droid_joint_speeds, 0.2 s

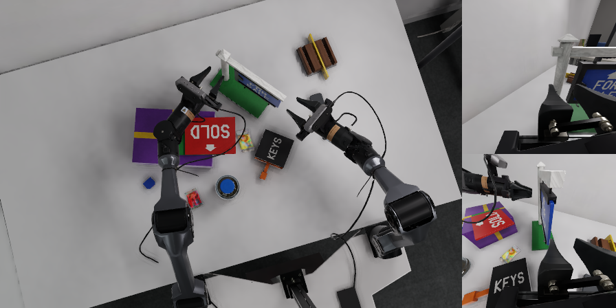R joints 7 100 -46 -44 -38 29, 439 -140 139, 77 53 -36, 56 -83 0, 38. L joints -9 132 -101 75 -44 -61, 585 60 167, 61 -77 -17, -78 -62 0, 39. Camera 223 105 1470, 10 -2 -99, -27 -96 -1

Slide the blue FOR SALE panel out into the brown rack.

[0.03, -0.02, -0.04, -0.12, 0.00, 0.10, 0.60, 0.00, 0.00, 0.00, 0.00, 0.00, 0.00, 0.60]
